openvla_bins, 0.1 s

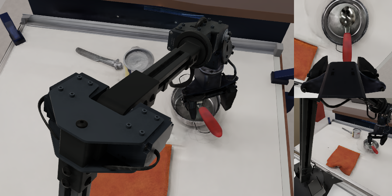R 109 16 601, 8 69 72, 95 -27 15, 56. Camera 596, 0 -56 -83

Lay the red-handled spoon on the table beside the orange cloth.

129 128 129 128 127 129 255
